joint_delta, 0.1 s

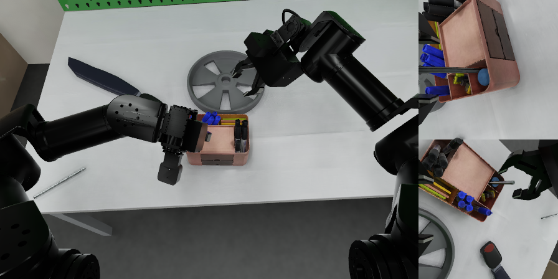R joints -52 -33 53 -80 -4 4 83, 496 -80 220, -14 62 -77, 89 41 17, 59. L joints -57 44 -77 -121 -58 -32 -74, 380 56 165, 48 -17 -86, 36 93 1, 58. Camera -1 -1 857, 46 2 -89, -3 -100 -4

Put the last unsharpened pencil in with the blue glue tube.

R500500500500500500500501 L485507511483533496479517
